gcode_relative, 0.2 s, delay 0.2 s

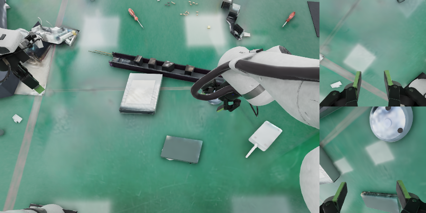R 525 -182 89, -5 44 -90, -35 -85 -40, 90. L 428 433 234, -9 -22 -97, -58 -78 23, 46. Camera 120 -39 851, 43 6 -90, 15 -99 0

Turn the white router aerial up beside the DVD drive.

T1 G91 G1 X-6.5 Y-24.6 Z0.6 A-2.3 B1.7 C-1.4 S90.3
T2 G91 G1 X0.0 Y0.0 Z0.0 A0.0 B0.0 C0.0 S45.8
